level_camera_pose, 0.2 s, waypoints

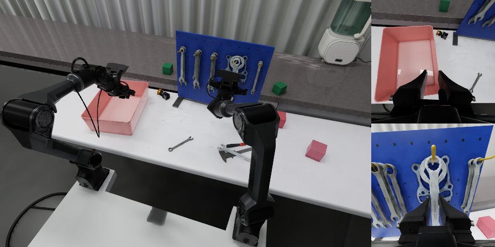R 205 522 784, 41 2 91, 91 3 -41, 18. L -263 564 723, 18 82 55, 95 0 -31, 26. Camera 765, 0 72 70, 100 0 0
R551631446541502591591503459018 L434641431518582555595500469026

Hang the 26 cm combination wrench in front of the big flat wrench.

R551630446540501592592502460032
